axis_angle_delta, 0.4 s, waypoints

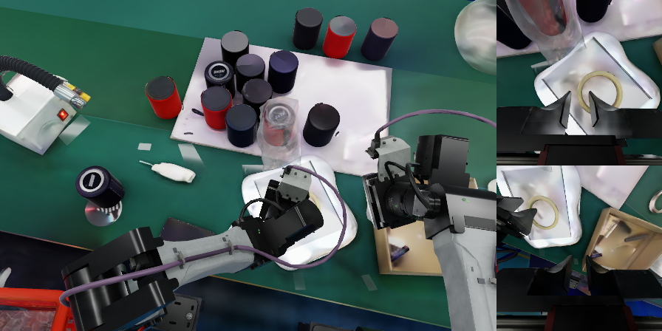R 268 -204 164, 36 19 -91, 46 -89 0, 29. L 289 -23 46, 80 -11 -59, -15 -99 -2, 37. Camera 51 19 797, 39 7 -92, 19 -98 0

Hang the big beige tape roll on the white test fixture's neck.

right position: 0.0 0.0 0.0; gripper: 2.9
left position: 0.1 -0.1 0.2; rotation: -0.92 -0.31 0.22 0.6; gripper: 0.0
